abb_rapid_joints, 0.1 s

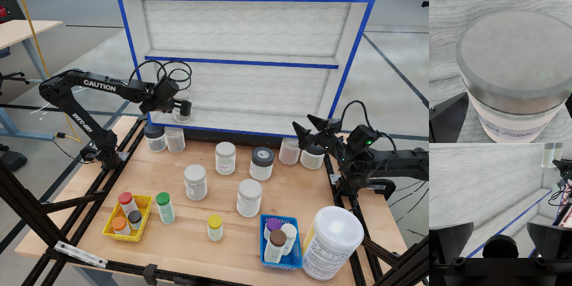R joints 10 0 -2 22 53 -11, 107 -273 248, 68 70 21, -72 69 8, 80. L joints 17 70 48 -27 -46 -39, 202 204 214, 82 -23 -53, -26 -96 1, 79. Camera -604 -89 740, 74 14 -66, 16 -99 -2
T_ROB_R: MoveAbsJ [10.1,0.2,-2.4,22.2,52.8,-10.6], vmax, fine, tool0;
T_ROB_R: g_MoveTo 79.8;
T_ROB_L: MoveAbsJ [17.3,70.0,48.5,-26.6,-46.1,-38.9], vmax, fine, tool0;
T_ROB_L: g_MoveTo 78.8;

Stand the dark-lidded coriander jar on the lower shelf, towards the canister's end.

T_ROB_L: MoveAbsJ [16.1,69.4,48.8,-28.6,-46.8,-40.0], vmax, fine, tool0;
T_ROB_L: g_MoveTo 79.8;
